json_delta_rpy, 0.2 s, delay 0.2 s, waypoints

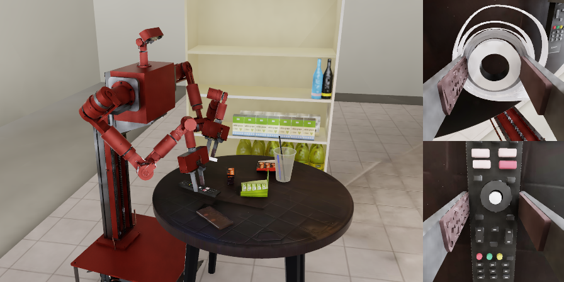R 321 -128 42, 21 -6 -98, -25 -97 0, 45. L 297 65 112, -12 -40 -91, -28 -86 42, 46. Camera 946 -1676 871, -32 88 -34, 94 34 0

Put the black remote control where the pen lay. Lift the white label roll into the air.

{"right": {"position": {"x": -9.2, "y": 0.8, "z": -23.6}, "rotation": {"roll": -0.2, "pitch": 0.1, "yaw": -0.6}, "grip": 0.00}, "left": {"position": {"x": -1.1, "y": -7.3, "z": 1.6}, "rotation": {"roll": -0.7, "pitch": 0.7, "yaw": -0.2}, "grip": 0.01}}
